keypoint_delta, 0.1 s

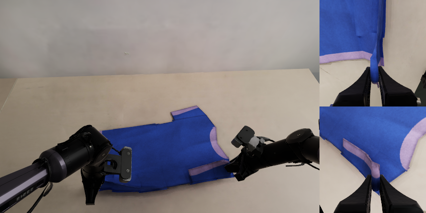R 225 642 248, -53 84 8, 63 33 70, 11. L -183 602 197, -20 98 2, 5 3 -100, 12. Camera 704, 0 80 60, 100 0 0

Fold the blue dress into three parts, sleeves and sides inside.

R496450508508500544494487530 L493457488501498561503491537
